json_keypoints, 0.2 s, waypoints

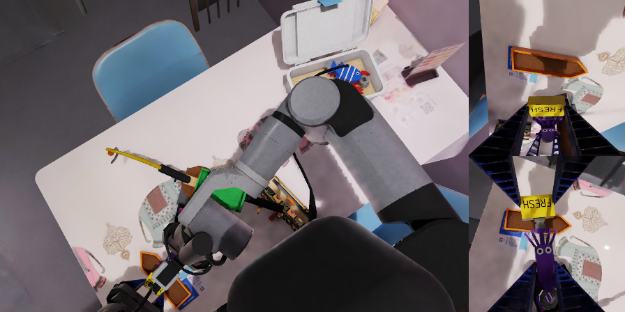R 229 134 134, 0 46 -89, 95 27 14, 28. L 192 227 127, 12 -29 -95, 93 37 0, 50. Camera 174 7 1014, 20 -13 -97, -55 -83 0
{"right": {"points": [229.1, 78.5, 240.0, 205.9, 127.5, 130.2, 251.4, 140.6, 136.9]}, "left": {"points": [177.9, 261.4, 241.1, 224.2, 239.6, 127.2, 159.6, 213.6, 127.2]}}

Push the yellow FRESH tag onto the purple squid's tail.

{"right": {"points": [226.5, 81.7, 242.0, 209.9, 134.2, 134.2, 240.7, 143.2, 138.7]}, "left": {"points": [181.6, 251.6, 244.4, 222.3, 223.1, 131.6, 170.2, 203.0, 131.7]}}
